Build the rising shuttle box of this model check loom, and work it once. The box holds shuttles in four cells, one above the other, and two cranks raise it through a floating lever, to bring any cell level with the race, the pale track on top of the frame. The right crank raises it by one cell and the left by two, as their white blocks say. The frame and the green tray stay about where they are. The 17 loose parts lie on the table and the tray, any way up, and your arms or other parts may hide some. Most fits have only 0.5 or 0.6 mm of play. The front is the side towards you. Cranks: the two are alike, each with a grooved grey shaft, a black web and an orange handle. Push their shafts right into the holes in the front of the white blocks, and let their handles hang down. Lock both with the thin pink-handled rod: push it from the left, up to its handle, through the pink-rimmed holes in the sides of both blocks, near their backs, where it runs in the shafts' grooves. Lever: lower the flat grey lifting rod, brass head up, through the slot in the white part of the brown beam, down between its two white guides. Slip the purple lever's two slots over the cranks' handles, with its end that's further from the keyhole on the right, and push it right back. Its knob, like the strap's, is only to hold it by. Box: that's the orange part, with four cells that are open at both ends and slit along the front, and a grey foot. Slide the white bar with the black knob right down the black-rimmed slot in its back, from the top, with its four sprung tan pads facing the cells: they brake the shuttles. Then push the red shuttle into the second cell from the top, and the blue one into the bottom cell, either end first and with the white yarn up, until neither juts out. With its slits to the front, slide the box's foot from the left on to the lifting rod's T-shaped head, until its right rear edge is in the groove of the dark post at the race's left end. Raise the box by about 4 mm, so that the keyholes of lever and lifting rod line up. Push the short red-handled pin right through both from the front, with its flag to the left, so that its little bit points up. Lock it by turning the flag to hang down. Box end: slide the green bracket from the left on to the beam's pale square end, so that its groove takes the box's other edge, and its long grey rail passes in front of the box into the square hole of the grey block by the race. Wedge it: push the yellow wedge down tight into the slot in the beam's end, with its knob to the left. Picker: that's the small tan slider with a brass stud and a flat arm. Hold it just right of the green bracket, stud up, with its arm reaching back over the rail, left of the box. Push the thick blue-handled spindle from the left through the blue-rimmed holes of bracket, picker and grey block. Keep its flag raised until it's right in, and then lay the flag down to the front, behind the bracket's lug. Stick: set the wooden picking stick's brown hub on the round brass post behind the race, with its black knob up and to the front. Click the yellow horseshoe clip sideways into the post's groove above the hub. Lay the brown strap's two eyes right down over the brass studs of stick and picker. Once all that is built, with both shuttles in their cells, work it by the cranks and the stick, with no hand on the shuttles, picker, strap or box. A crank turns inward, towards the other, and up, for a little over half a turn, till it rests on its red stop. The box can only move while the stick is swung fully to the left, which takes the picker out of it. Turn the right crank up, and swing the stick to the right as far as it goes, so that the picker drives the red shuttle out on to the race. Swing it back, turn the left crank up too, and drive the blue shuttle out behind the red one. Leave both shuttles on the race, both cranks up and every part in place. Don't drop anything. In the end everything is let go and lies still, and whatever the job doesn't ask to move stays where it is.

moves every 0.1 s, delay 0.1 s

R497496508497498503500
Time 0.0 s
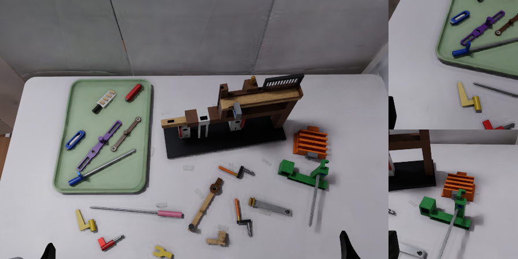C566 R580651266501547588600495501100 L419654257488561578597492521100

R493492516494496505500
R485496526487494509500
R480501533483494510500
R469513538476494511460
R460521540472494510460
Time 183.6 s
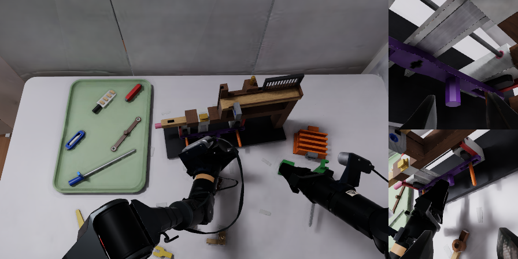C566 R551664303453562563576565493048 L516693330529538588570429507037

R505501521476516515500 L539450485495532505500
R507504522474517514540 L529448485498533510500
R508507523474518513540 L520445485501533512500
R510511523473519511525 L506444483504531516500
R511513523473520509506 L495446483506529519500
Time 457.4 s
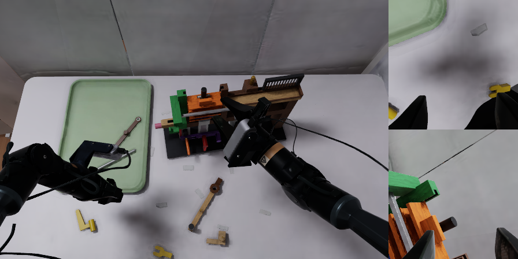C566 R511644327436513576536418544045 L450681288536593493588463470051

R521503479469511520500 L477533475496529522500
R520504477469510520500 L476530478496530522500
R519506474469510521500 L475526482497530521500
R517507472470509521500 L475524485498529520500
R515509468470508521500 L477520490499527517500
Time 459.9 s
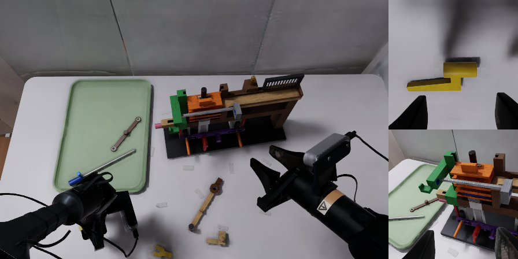C566 R530638299441538571580519556045 L431704276466593488535500406051

R498508498498498497500
R498508498498499497500
R498508499497499497500
R498508499497499498500
R498507499498499498500
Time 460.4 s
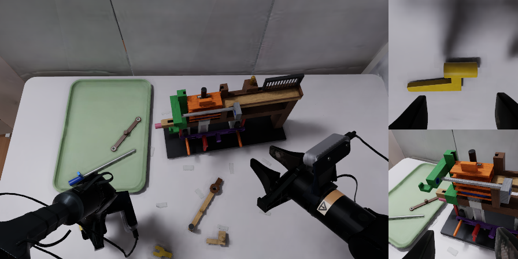C566 R530638299441539571580519556045 L431704276466593488535500406051

R498507498498499497500
R498507499498499497500 L498511499
R498507499497499498500 L497522498
R498507499498498498500 L496525498499499500500
R497507498498498498500 L496522499
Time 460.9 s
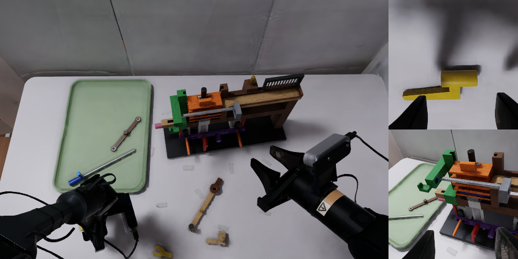C566 R530638299441539571581519556045 L431708275466593487534500406051

R497507498498498497500 L496515500
R498508499498499497500 L497511500
R498507499498499497500 L498506500
R499507499497499498500 L499502500
R498507499497499498500
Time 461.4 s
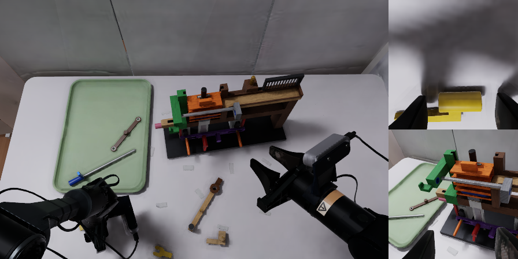C566 R530638299441539571580519556045 L430713275466593487535500406051

R498507499498498497500
R498507499498498497500
R498507499498498497500
R498508499497499498500
R499508499497499498500
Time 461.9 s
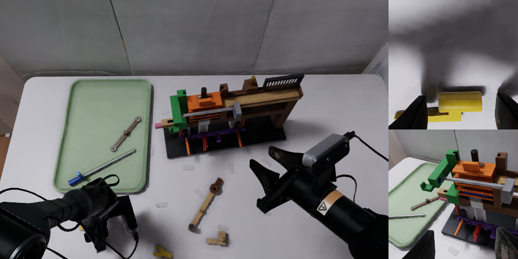C566 R529638299440539570580519557045 L430713275466593487535500406051

R499508499497499498500
R499508499498499497500
R499508499498499497500
R499508499497499497500
R499507499497499498500
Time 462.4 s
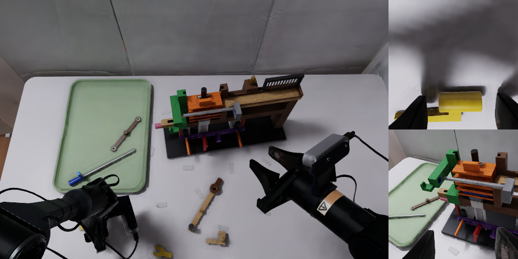C566 R529638299440539570580519557045 L430713275466593487535500406051

R498507499497499498500
R499507499498499497500 L498501500
R499507499498499497500 L498502500
R498508499497499498500 L498501500
R498507499497499498500
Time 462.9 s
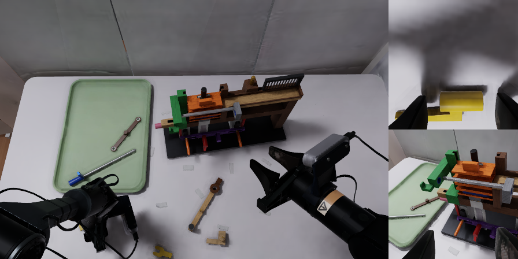C566 R529638299441539570580519557045 L430713275466593487535500407051

R498507499498499497500 L498501499
R498507499498499497500
R498507499497499498500
R498507499498499498500
R498507499498499498500
